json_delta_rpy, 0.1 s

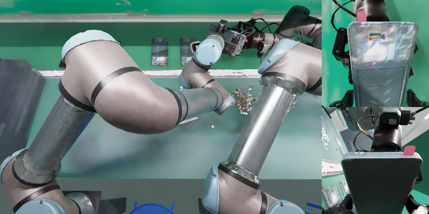R 706 -276 130, -5 99 13, 41 -9 91, 87. L 717 -253 131, 77 -35 -54, -50 20 -84, 87. Camera 73 0 780, 42 1 -91, 1 -100 -1

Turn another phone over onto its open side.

{"right": {"grip": 0.80}, "left": {"position": {"x": -0.8, "y": 0.1, "z": -1.2}, "grip": 1.00}}
